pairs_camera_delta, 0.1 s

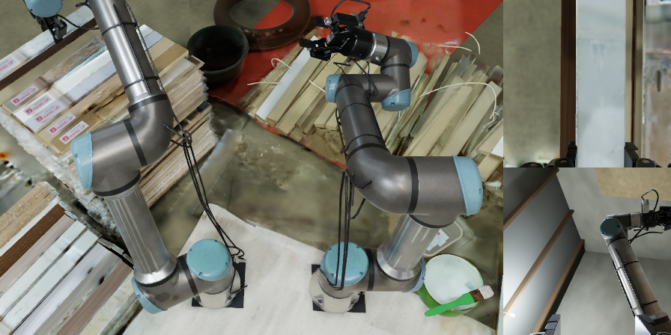R 138 -329 1150, -90 -8 -42, -41 46 79, 69. L -554 -371 1315, -16 41 90, 76 63 -16, 42. Camera 1418, -2 -54 -84

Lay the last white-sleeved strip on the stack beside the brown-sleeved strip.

R: position x=+0 y=+0 z=+0 rotation rx=+0.1 ry=+0.0 rz=+0.0 grip=+1 | L: position x=-3 y=+10 z=+13 rotation rx=-1.3 ry=+1.7 rz=-1.0 grip=-40
